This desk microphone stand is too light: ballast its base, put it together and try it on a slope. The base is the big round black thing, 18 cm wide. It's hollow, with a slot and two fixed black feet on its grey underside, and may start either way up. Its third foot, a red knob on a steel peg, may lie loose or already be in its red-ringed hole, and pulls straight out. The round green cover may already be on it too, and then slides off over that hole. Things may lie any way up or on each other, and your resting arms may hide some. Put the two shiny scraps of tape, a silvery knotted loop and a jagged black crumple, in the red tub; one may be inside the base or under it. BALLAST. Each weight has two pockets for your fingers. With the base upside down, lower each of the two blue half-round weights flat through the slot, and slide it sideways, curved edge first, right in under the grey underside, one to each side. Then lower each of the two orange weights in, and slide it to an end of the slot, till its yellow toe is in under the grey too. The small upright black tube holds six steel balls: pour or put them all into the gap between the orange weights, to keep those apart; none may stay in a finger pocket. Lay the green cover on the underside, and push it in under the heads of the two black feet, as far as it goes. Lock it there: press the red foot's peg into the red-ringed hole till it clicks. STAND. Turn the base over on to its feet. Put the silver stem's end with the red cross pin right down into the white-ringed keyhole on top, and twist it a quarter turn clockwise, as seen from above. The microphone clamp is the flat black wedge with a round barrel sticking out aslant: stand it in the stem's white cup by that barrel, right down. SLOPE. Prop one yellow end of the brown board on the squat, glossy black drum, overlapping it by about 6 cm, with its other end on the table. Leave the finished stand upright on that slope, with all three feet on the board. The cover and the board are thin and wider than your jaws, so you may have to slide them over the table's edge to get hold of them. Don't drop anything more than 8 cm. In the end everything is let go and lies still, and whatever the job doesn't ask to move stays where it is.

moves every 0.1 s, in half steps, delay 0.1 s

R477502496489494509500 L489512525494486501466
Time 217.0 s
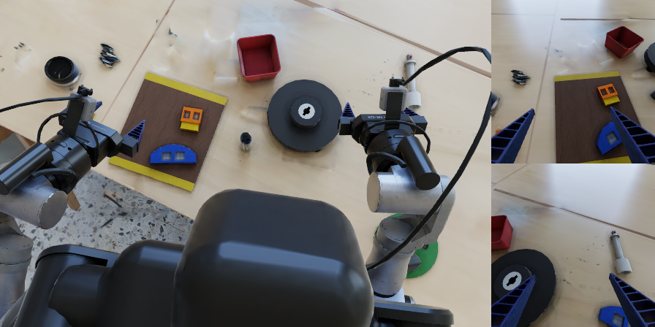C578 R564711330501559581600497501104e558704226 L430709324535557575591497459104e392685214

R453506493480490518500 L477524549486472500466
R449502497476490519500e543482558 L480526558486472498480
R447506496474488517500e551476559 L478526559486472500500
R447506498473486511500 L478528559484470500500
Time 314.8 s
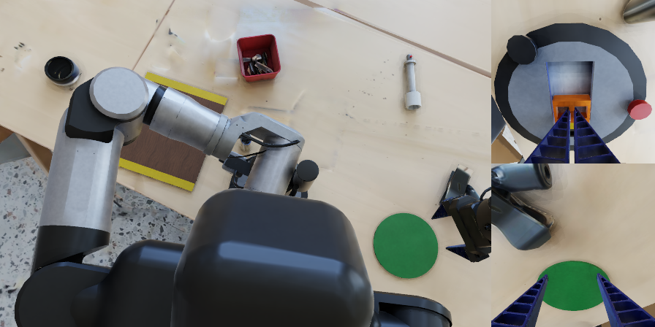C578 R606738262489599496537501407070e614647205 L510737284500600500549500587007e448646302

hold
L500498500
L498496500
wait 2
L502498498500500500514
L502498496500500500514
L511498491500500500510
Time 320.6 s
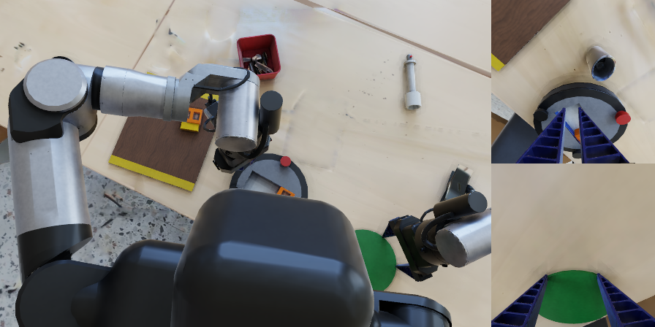C578 R577745250489599495537500407070e611654199 L492729301501600493585502552019e427642302

R439500474 L449510546500526500500
R437500475 L449508546500526500500
R439500476 L449508546502528500500
R462500486 L447508548502528500500
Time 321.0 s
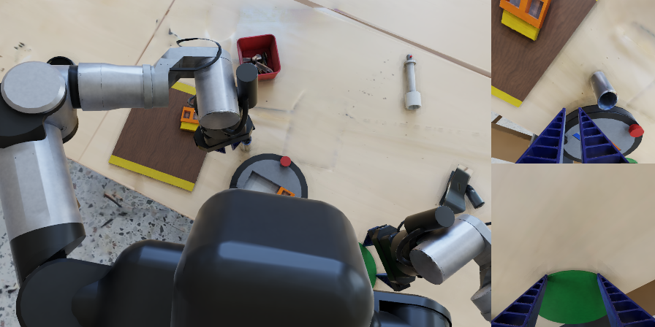C578 R565745245489599495536499407070e610656198 L482730311502600494595500532019e421642301

R485500496 L449508548502528500500
L447508550504526502500
L449506548504528502500
L467506528502516502500
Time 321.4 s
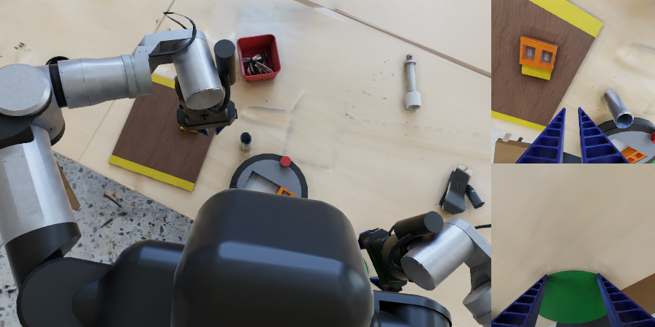C578 R564745244489599495537499407070e609658197 L472731321501600496600499508019e416641300

L471506525502512502500
L467506530502520502500
L463504532502516502500
L476504517502508502500
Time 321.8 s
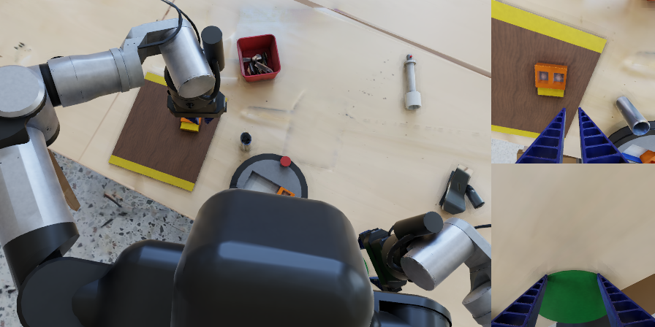C578 R563745244489599495537500407070e609658197 L468731326501600498600499497019e415641299

L481504514502506502500
L481504514502510500500
L480504516502508502500
L481504514500506502500
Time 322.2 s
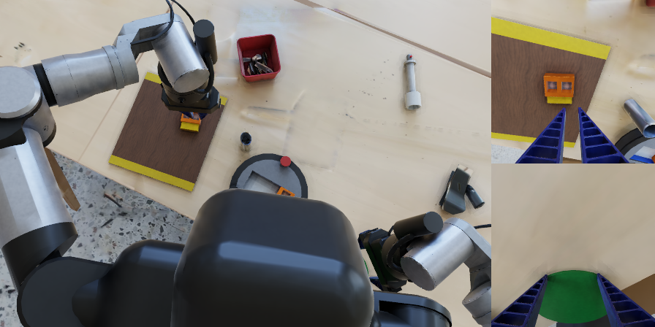C578 R563745244489599495537500407070e609658197 L465732329501600499600499491019e414641299

L485502510500506502500
L485502508500506502500
L485502508
L485502508500504502500
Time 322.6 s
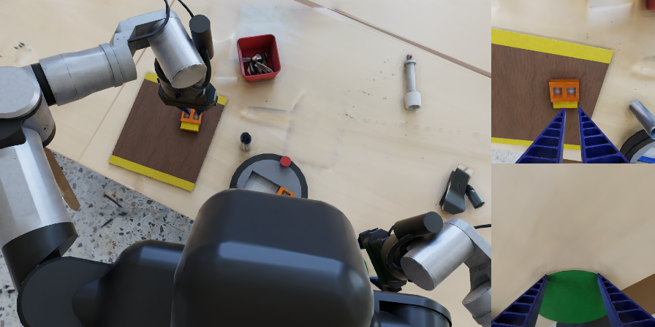C578 R563745244489599495537500407070e609658197 L464732331501600500599499487019e414641299

L487504505
L486504504500502502500
L490502501
L492502501
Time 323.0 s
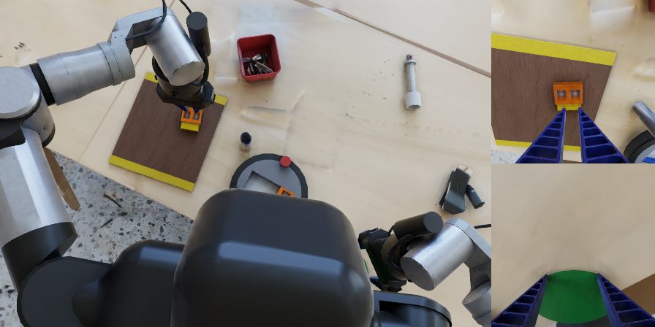C578 R563745244489599495537500407070e609658197 L463732332500600500599500485019e413641299

L492502501
L492502501
L494502499
L494502499
L494502499
L494502499
L494502501
L494502501
L494502501
L496502500
L496502500
L496502500
L496502500
L496502500
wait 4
L498516500
L496528498
L498530496
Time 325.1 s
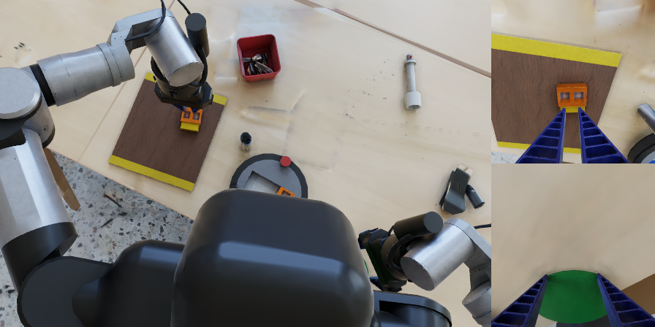C578 R563745244489599495537500407070e609658197 L461735332499600500599501485019e413642299

L502520500
L502516500
L502514500
L502514500
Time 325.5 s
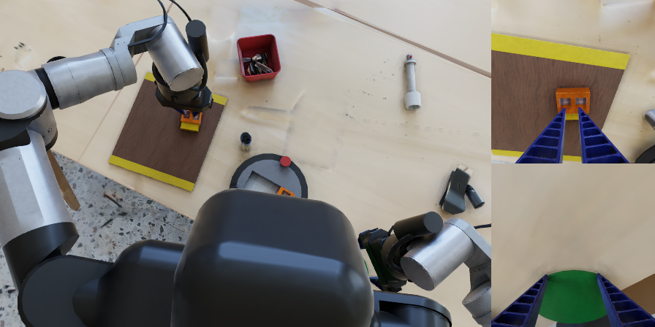C578 R563745244489599495537500407070e609658197 L461739332499600500599501485019e414644299

L504512502
L504512500
L504510500
L502510500
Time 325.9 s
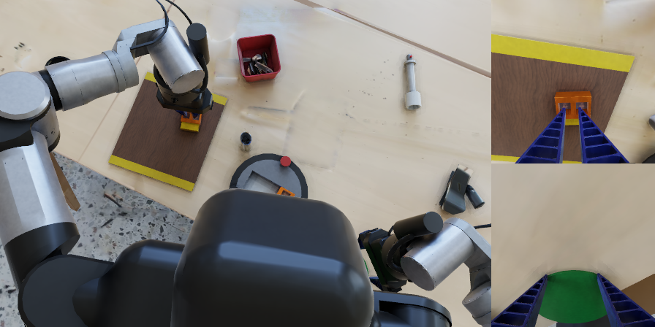C578 R563745244489599495537500407070e609658197 L461741332499600500599501485019e414646299

L502508502
L502504500502500498481
L504502500502500498481
L502500498500500500494
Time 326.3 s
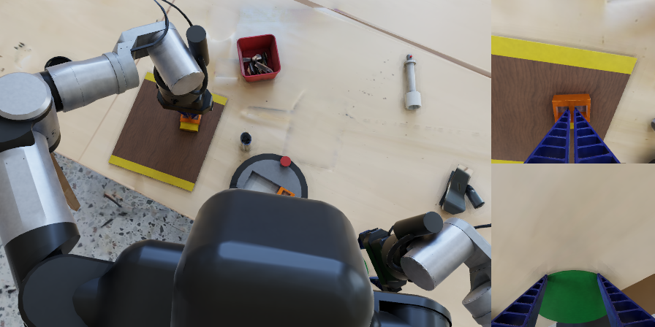C578 R563745244489599495537500407070e609658197 L461742332500600500599500485007e414646299

L504500500500500500494
L504500500500500500494
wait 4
L506456495500504500494
L507412493500506500494
L521420492502520498494
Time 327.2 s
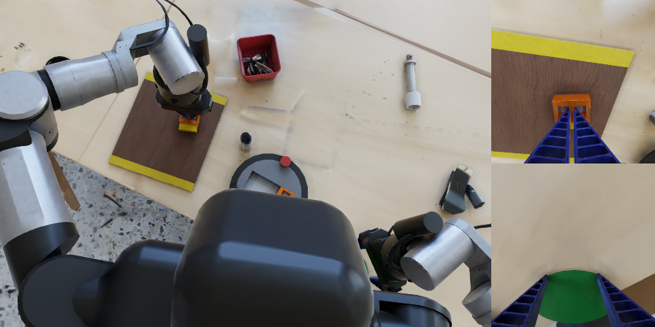C578 R563745244489599495537500407070e609658197 L461734331499600500599501483007e414643299

L530456477502534498494
L532478464500538498494
L533482468500538500494
L531486470500538500494
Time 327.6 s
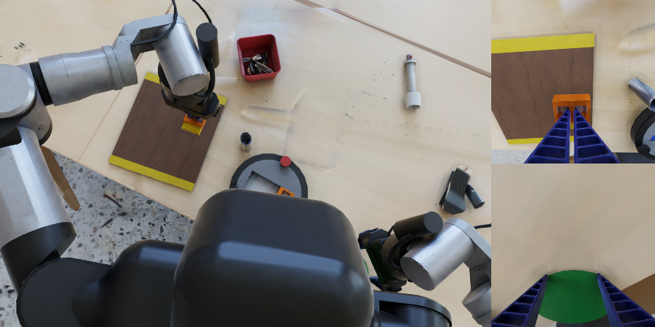C578 R563745244489599495537500407070e609658197 L467728325500600500591500458007e414639299

L533488470500540500494
L531488470502538500494
L533488468502538498494
L531490468500540500494
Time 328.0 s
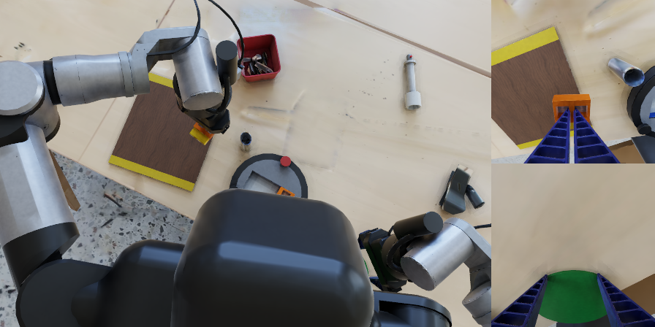C578 R563745244489599495537500407070e609658197 L474726319500600500575500434007e417638300

L533490468500540500494
L533490468500538500494e519508506
L531490468500538500494e519510504
L533494466500538498494
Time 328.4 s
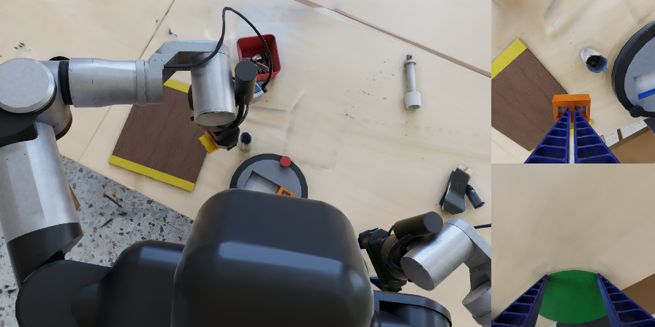C578 R563745244489599495537500407070e609658197 L481724312500600500553500415007e422638301

L531494468502538498494
L533494470502538500494
L533496468500538500494
L531496468500538500494
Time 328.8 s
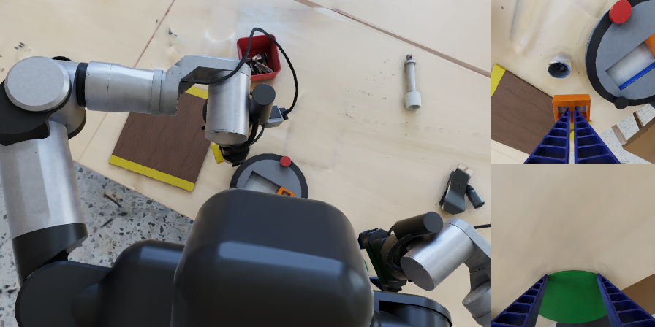C578 R563745244489599495537500407070e609658197 L488724304500600500524500403007e428639302

L529498471502538500494
L531498468502540500494
L531498468500540500494
L531500470500538500494
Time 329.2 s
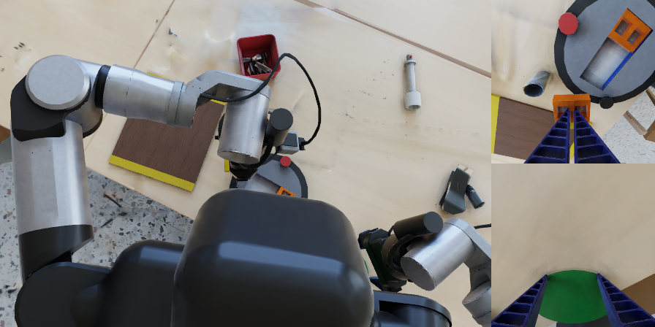C578 R563745244489599495537500407070e609658197 L495724298501600500495500400007e434639303

L529500471500538500494
L529500469500538500494
L531500468502538500494
L531504468502538500494
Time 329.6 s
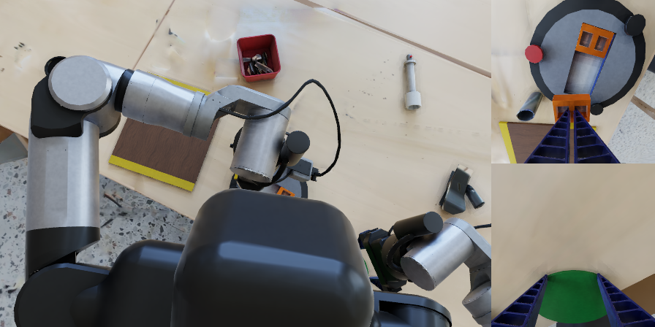C578 R563745244489599495537500407070e609658197 L500724292500600500471500404007e440640303

L527506473500534500494
L516504484500522500494e518512498
L509510493502510498494e508516499
L506518495500506498494
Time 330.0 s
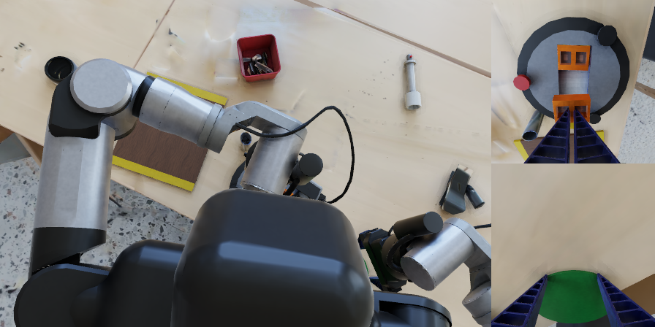C578 R563745244489599495537500407070e609658197 L504726288501600501455501411007e445642303

L503518494
L504516498500504500494
L504512498
L504510498
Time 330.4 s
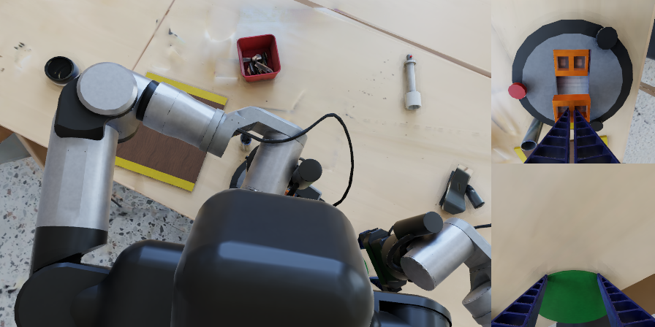C578 R563745244489599495537500407070e609658197 L505729287500600500452500412007e446644302

L504510500500502500494
L504510498
L504508498500504500494
L502506500
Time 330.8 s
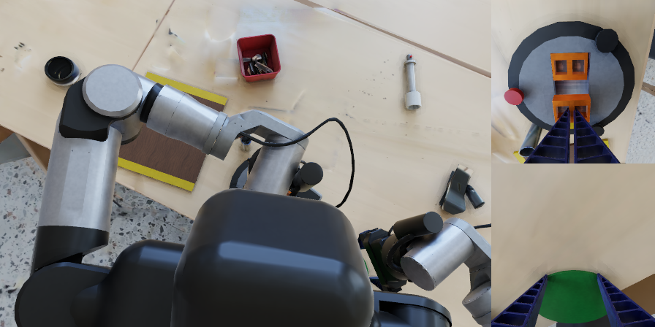C578 R563745244489599495537500407070e609658197 L505731286500600500450500413007e447645302

hold
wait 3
L502500500
L502502498500498500494
L502504498
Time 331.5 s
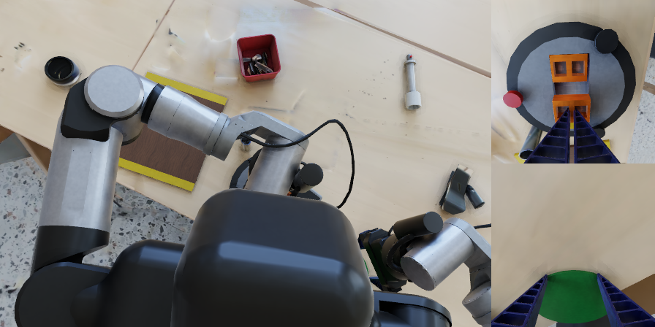C578 R563745244489599495537500407070e609658197 L505732286500600500450500413007e447646302

L502508500
L500510500
L500510498
L500510498
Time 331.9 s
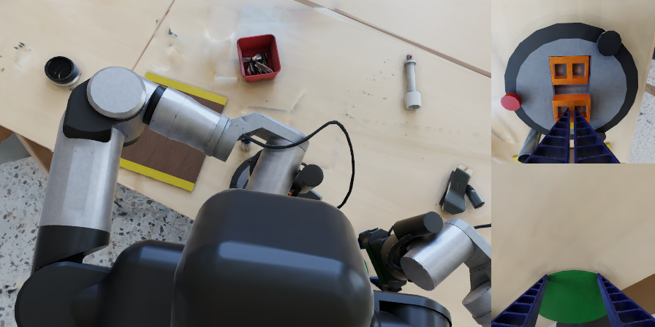C578 R563745244489599495537500407070e609658197 L505733286500600500451500413007e448647302

L500510500
L500510500
L500510500
L500510500
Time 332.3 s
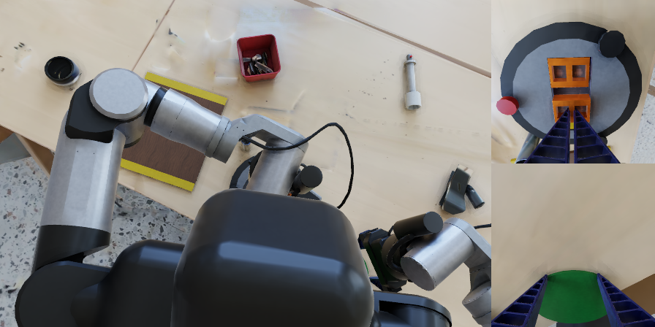C578 R563745244489599495537500407070e609658197 L506735286500600500451500413007e448648302

L500508500
L500508498
L500510498
L500510498
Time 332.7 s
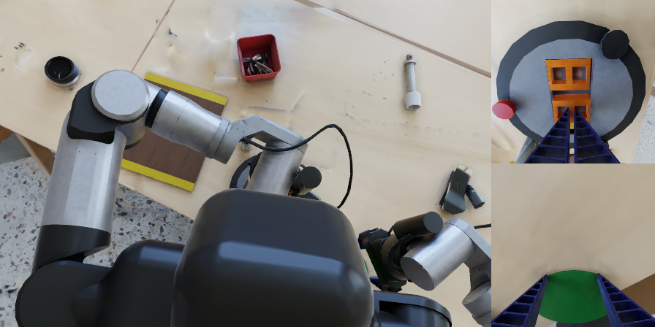C578 R563745244489599495537500407070e609658197 L505737286500600500451500413007e448649302

L500508500
L500500500
hold
L500498500
L498496500
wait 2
L502498498500500500514
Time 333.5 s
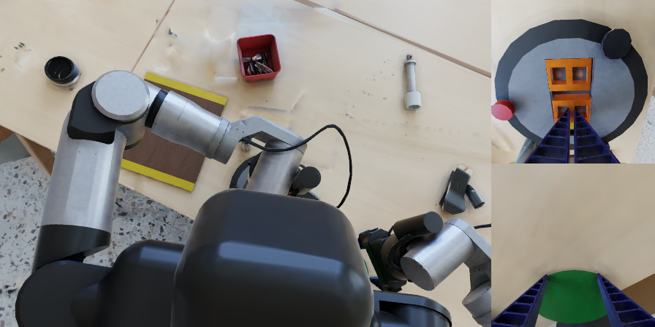C578 R563745244489599495537500407070e609658197 L505737286500600500451500413007e448649302

L502498498500500500514
L490498503500500500510
L481498510
L479500512
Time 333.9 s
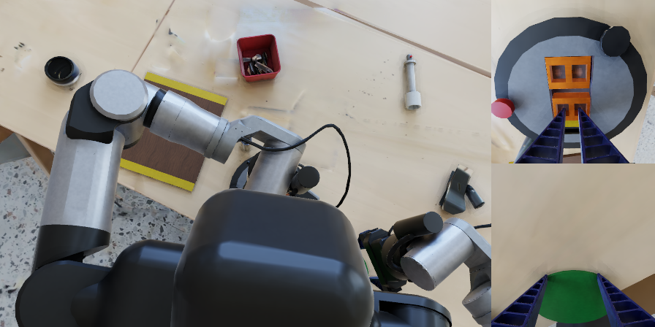C578 R563745244489599495537500407070e609658197 L504737287500600501451501413019e446648302

L483500508
L485500506
L490502501
L492502501
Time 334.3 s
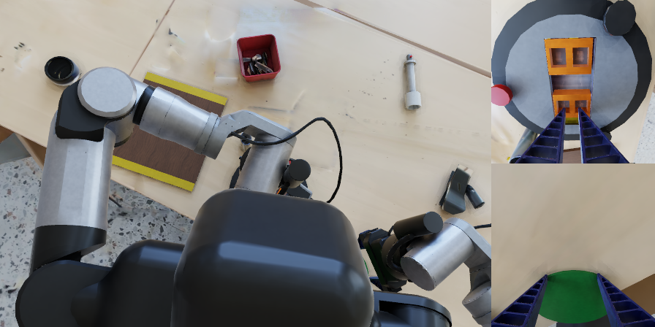C578 R563745244489599495537500407070e609658197 L501737289500600500451500413019e443648302

L490502503
L489500505
L490500503
L490502503
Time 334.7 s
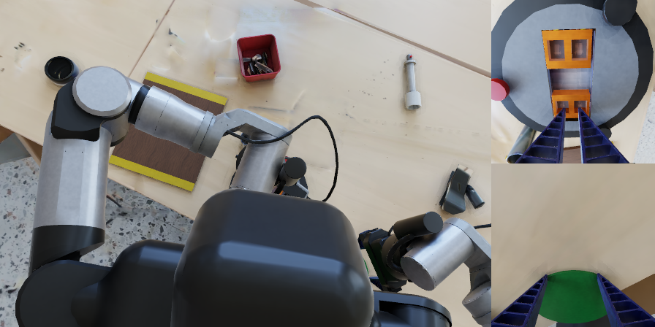C578 R563745244489599495537500407070e609658197 L499737290500600501451501413019e441647302

L492502503
L496502500
hold
hold
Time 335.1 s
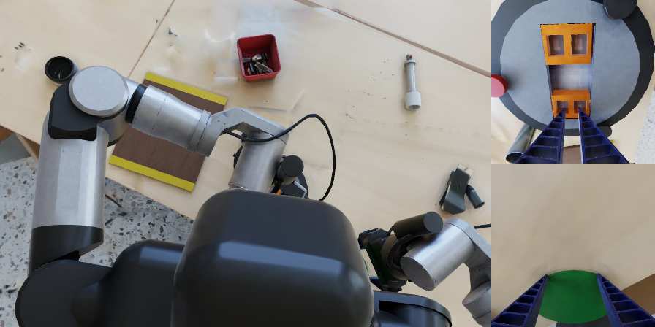C578 R563745244489599495537500407070e609658197 L499737290500600500451501413019e440646303

hold
L506462497
L513422493
L507430513508496481537
L487458528513494468537
L472484523508494467522
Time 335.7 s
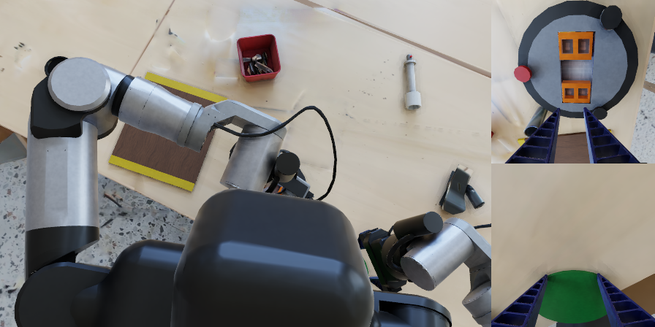C578 R563745244489599495537500407070e609658197 L498725293511599505454510412052e431642302

L478496521506492465505
L474502519506490465500
L474502519506490465500
L473504515502488466500
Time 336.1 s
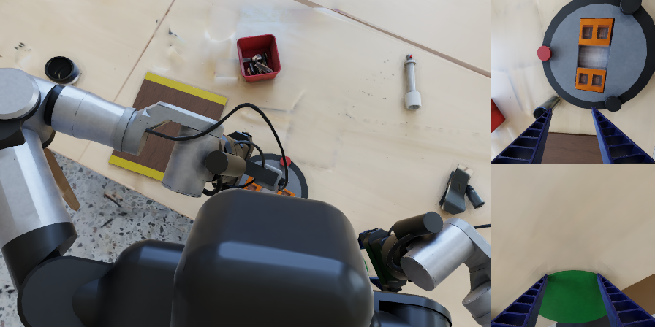C578 R563745244489599495537500407070e609658197 L494724298537592513465527410056e408642295

L476504517502488466500
L476506517500488466500
L476508517498488466500
L478512519498488466500
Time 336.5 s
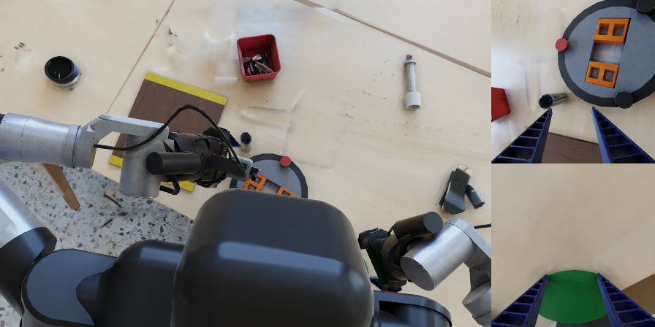C578 R563745244489599495537500407070e609658197 L490725302559579518481535408056e390644283

L478514521496486466500
L480518520490488467500
L482520522488490467500
L483524524486492467500
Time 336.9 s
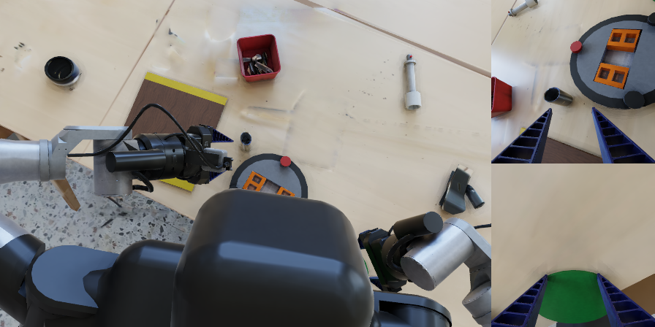C578 R563745244489599495537500407070e609658197 L487727306576562519496533406056e383645276

L486526522484494468500
L489526527485496469500
L491526525483498472500
L490526523483502476500
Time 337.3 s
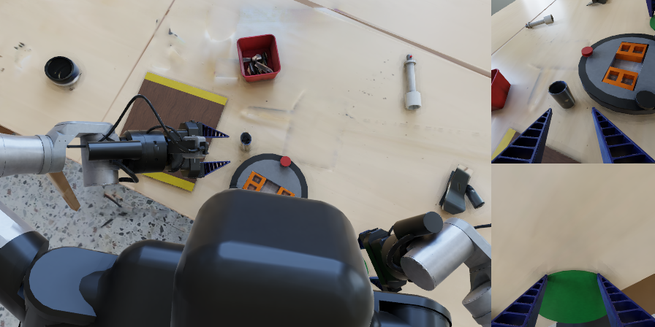C578 R563745244489599495537500407070e609658197 L486731310589543514506520402056e387647280

L494522521486502479500
L496518519488502485500
L497510510493502493500e503530494
L499510508495502494500e499528490
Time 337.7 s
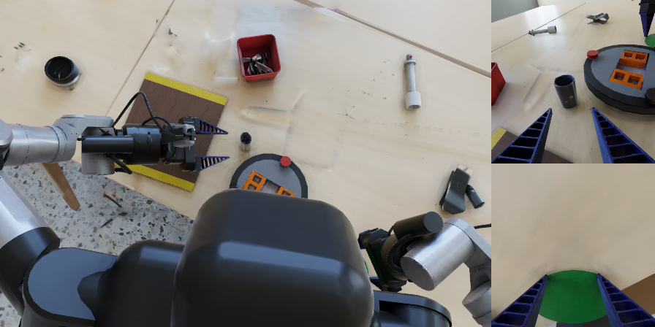C578 R563745244489599495537500407070e609658197 L486734311594533508505509401056e392653284

L500506514493500491500
L501508512493502493500
L499510510493502495500
L501508508493502493500e510528497
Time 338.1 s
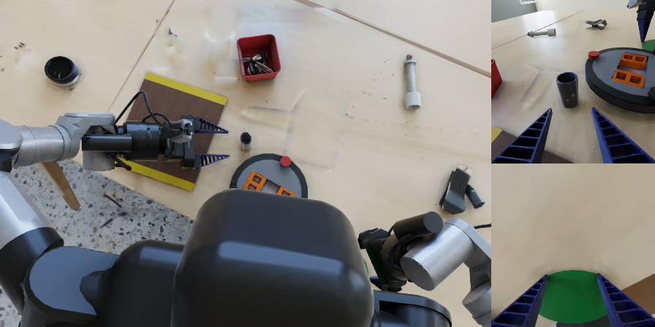C578 R563745244489599495537500407070e609658197 L486736313596528505504503400056e394658284

L501508508493502493500e511532495
L499506510495500494500
L499502506
hold
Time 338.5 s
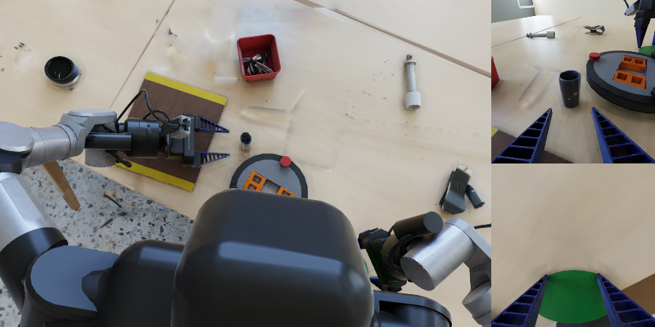C578 R563745244489599495537500407070e609658197 L486737314597524503503500400056e396662284

hold
hold
L520504502
L537508504
L539506504
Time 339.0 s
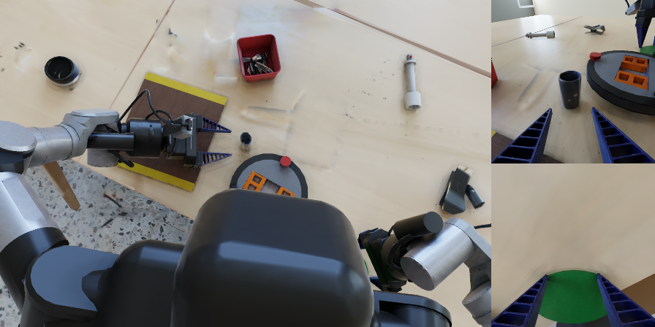C578 R563745244489599495537500407070e609658197 L490738314597524503503499400056e397663284

L523504506
L519502506
L519504506
L517502506e504510498
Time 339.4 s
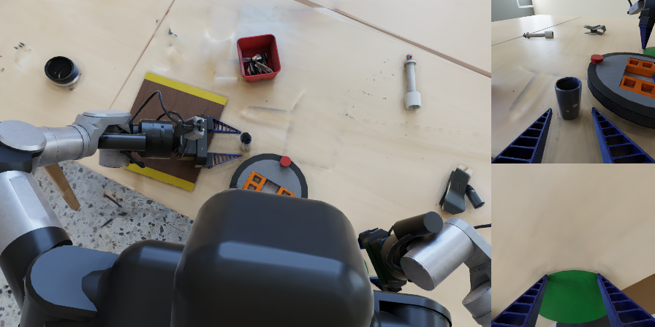C578 R563745244489599495537500407070e609658197 L494739314597524503503499400056e400665285

L513502505e502510496
L511504505
L510504503
L510502503
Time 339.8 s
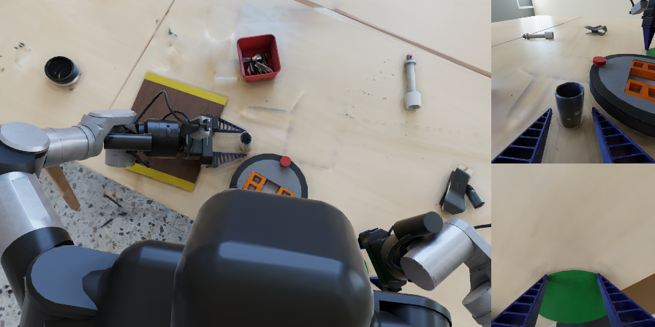C578 R563745244489599495537500407070e609658197 L497739314597524503503500400056e401667285

L510502503
L508502503
L504502504500498500460
L502500504500498500460
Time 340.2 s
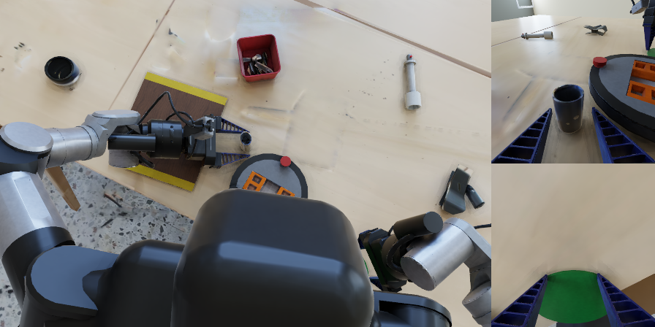C578 R563745244489599495537500407070e609658197 L498740315597524503503500400042e401667285

L502500502500500500460
L500498500500500500468
L500500502500500500468
L500500502500500500468
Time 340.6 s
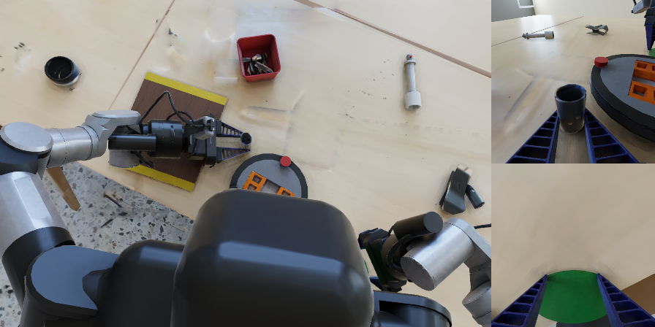C578 R563745244489599495537500407070e609658197 L498740315597524503504500400033e400664285

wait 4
L504454500502500502490
L506408497506500503490
L525410487517502508490
L539442474526506513490
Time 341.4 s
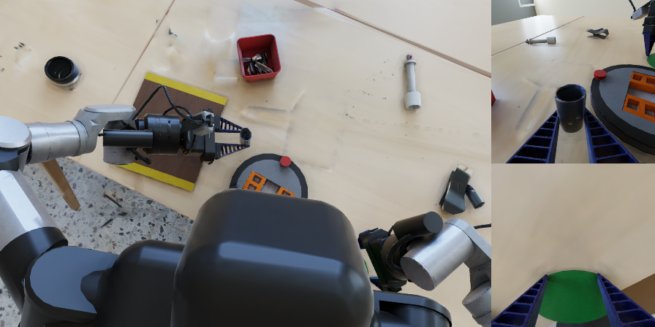C578 R563745244489599495537500407070e609658197 L499728315595529506504507400033e396658285

L542460465528510515490
L539466472528512519490
L539470470528516519490
L537470470528518517490
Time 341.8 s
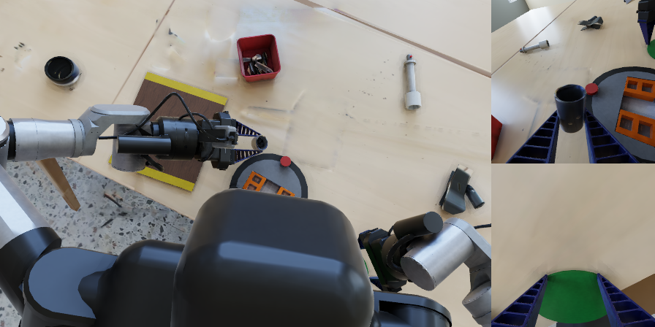C578 R563745244489599495537500407070e609658197 L507722309591541505493527404033e395650287

L533476470526520519490
L533476470526522519490
L529480473522526518490
L523484473518530516490
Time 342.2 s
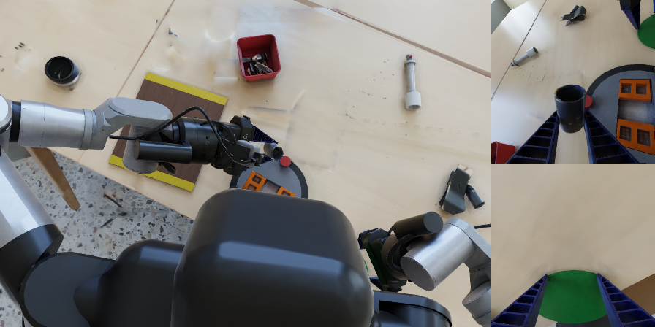C578 R563745244489599495537500407070e609658197 L513718303585553500474541413033e402639292

L516488482516532514490
L514490484514532515490
L507494493513532513490
L505496493511536511490
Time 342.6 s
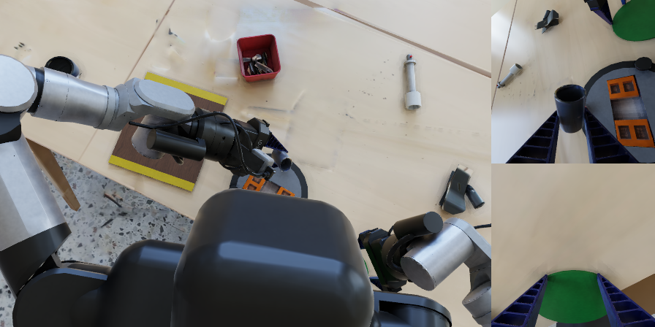C578 R563745244489599495537500407070e609658197 L517716299577562486450546427033e415626298

L502498500509534511490
L504496502511536511490
L504496502511536509490
L506494499509534509490
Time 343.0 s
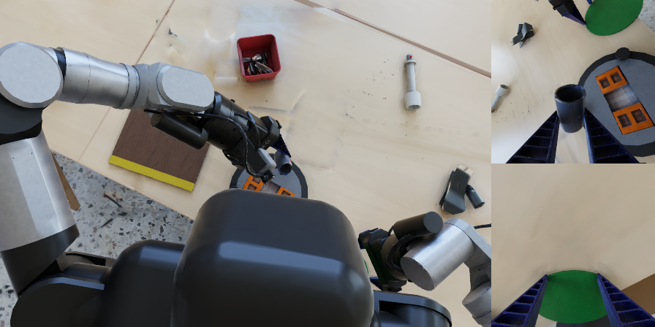C578 R563745244489599495537500407070e609658197 L517716297566569470429545446033e425621300

L504496500509534509490
L502498502507536509490e535508506
L502498502507536507490e531518507
L506496501507534505490
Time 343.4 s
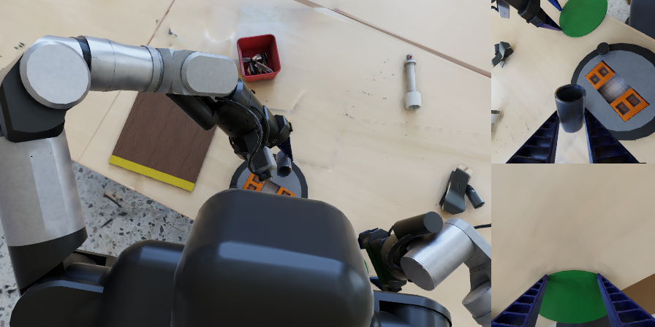C578 R563745244489599495537500407070e609658197 L517716297551575458414541470033e434621301

L502496502507536507490
L502496504507536507490
L503496506507534505490e533528504
L500498504507534505490e531536505
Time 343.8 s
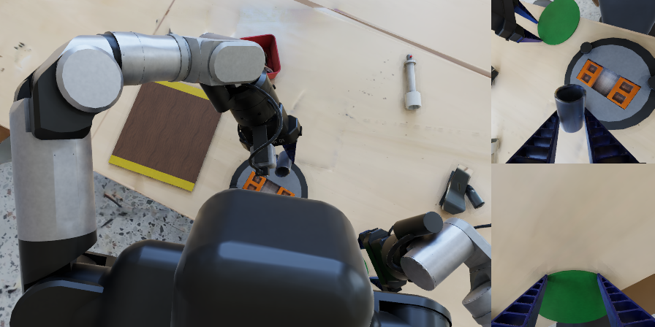C578 R563745244489599495537500407070e609658197 L516716296531581450407536500033e444625302

L504512502504534504490
L504528502504534504490
L500522504502518504490
L502516504e502530502
